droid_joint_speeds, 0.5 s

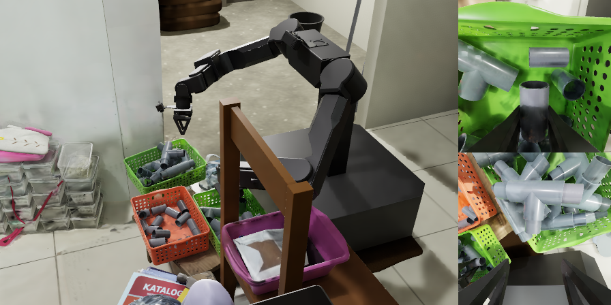R joints -54 37 61 -101 -85 -74 71, 456 -182 220, 11 24 -96, -33 -91 -26, 59. L joints 51 -36 -81 84 55 -36 -66, 370 144 80, -10 -14 -99, -99 -7 11, 29. Camera 859 1489 1279, -28 -78 -56, -94 34 0

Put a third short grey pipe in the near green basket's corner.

[0.00, 0.00, 0.00, 0.00, 0.00, 0.00, 0.00, 0.40, -0.08, 0.04, -0.04, -0.09, -0.14, 0.01, 0.11, 1.00]
